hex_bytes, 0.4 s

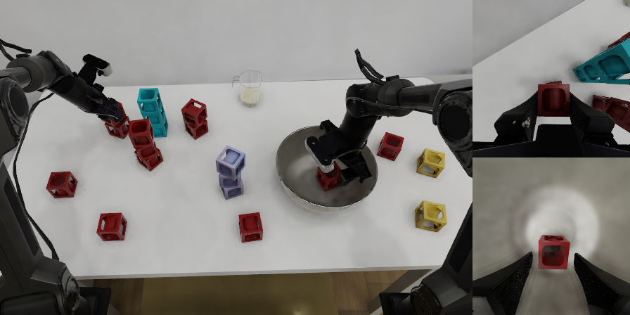R 213 647 437, -8 100 -2, -37 -1 93, 68. L -328 618 599, 23 91 35, 86 -1 -52, 44. Camera 695, -1 81 59, 100 2 0

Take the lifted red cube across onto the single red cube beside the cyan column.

7F97FE8998008008005277F0800842800800800CD8
